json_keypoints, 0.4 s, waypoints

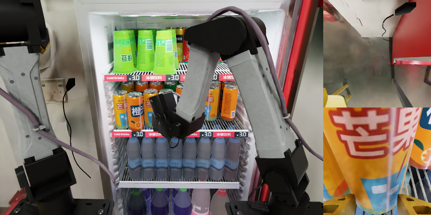R 381 8 35, 94 4 -34, 3 -100 -3, 35. L 270 402 308, 48 4 -87, 3 -100 -3, 94. Camera -310 2 371, 93 3 -38, 3 -100 -1
{"right": {"points": [268.0, 3.4, 75.4, 380.0, 35.7, 35.6, 381.7, -19.8, 34.1]}, "left": {"points": [212.2, 397.9, 413.3, 272.1, 345.5, 306.9, 268.4, 459.4, 309.8]}}

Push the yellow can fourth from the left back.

{"right": {"points": [324.9, -24.6, 73.2, 429.6, 22.8, 31.5, 439.7, -22.1, 31.5]}, "left": {"points": [212.3, 397.9, 413.4, 272.2, 345.6, 307.0, 268.5, 459.5, 310.0]}}
